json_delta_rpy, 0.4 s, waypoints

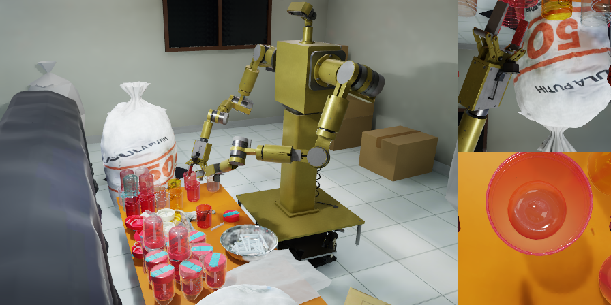R 486 -242 130, 33 18 -93, 48 -88 0, 81. L 496 19 264, 10 -87 -48, 99 11 0, 81. Camera 989 1675 997, -32 -88 -34, -94 34 0

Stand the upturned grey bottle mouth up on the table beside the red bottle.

{"right": {"position": {"x": 134.0, "y": -25.5, "z": 34.0}, "rotation": {"roll": 7.0, "pitch": -11.2, "yaw": -0.9}, "grip": 1.00}, "left": {"position": {"x": 0.1, "y": 0.1, "z": -0.1}, "grip": 1.00}}
